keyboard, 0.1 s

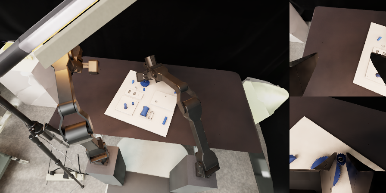R 50 793 704, -16 77 62, 97 1 24, 12. L -280 566 533, 0 81 58, 100 0 1, 86. Camera 848, 2 83 56, 100 -3 0

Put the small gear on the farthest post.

R> f1 x12
